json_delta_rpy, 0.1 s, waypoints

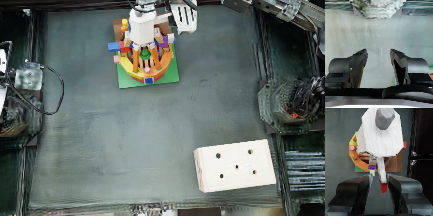R 197 -68 275, 12 31 -94, 98 10 16, 24. L 4 327 273, 0 0 -100, 100 1 0, 38. Camera -191 -26 901, 23 -2 -97, -5 -100 0

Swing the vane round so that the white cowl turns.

{"right": {"position": {"x": -21.1, "y": -1.3, "z": 0.5}, "rotation": {"roll": 1.5, "pitch": 4.5, "yaw": -14.2}, "grip": 0.38}, "left": {"position": {"x": 0.6, "y": -0.5, "z": 0.4}, "rotation": {"roll": -0.4, "pitch": 0.2, "yaw": -0.2}, "grip": 0.62}}
